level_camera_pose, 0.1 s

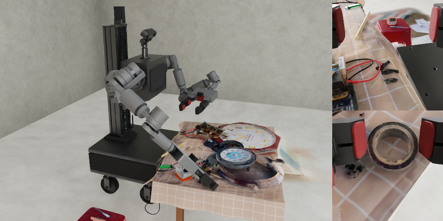R 212 834 1273, 65 73 23, 36 -2 -93, 62. L 157 711 1969, -55 21 -81, -82 5 57, 106. Base. Camera 861, 0 34 94, 100 0 0
R553709568565573523536498407062 L539678742445521419418505557106 B500500500

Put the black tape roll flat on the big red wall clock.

R553709568565573523536497407019
